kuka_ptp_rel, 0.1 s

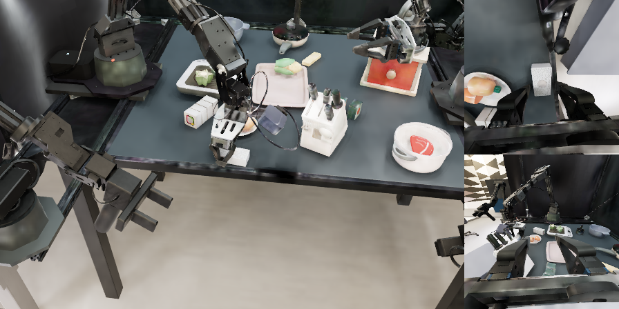R joints 21 -17 74 16 -57 -10, -70 -125 201, -13 99 -1, 99 13 1, 54. L joints -39 28 6 2 60 -31, -271 136 14, 2 1 -100, -99 13 -1, 54. Camera -965 26 615, 75 10 -65, 14 -99 0

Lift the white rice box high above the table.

L: PTP_REL {A1 0.06, A2 -0.17, A3 0.19, A4 -0.23, A5 -0.21, A6 0.17}
L: GRIP(11.7)
